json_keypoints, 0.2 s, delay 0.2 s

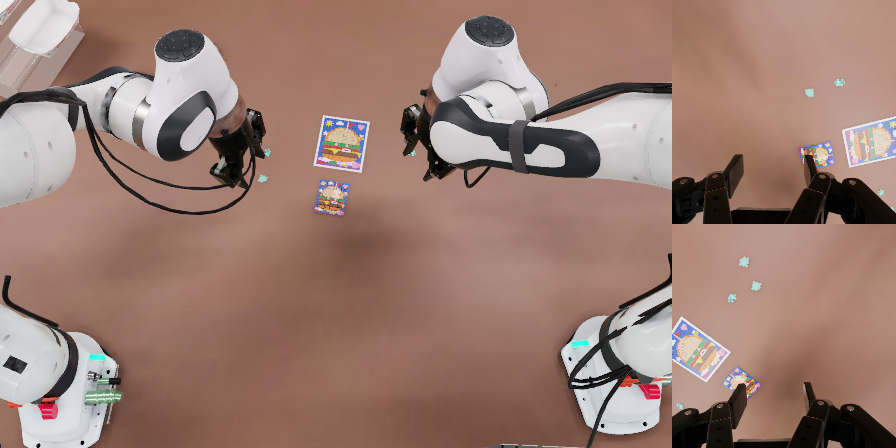R 329 -155 204, -10 15 -98, -85 -53 0, 60. L 332 157 196, -8 -15 -99, 88 -47 0, 60. Camera -187 17 1302, 34 -1 -94, -3 -100 0
{"right": {"points": [340.9, -172.4, 322.5, 363.2, -133.8, 204.2, 295.6, -175.9, 204.5]}, "left": {"points": [342.1, 175.2, 314.6, 367.7, 138.2, 196.4, 297.2, 175.5, 196.4]}}

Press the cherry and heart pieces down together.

{"done": true}
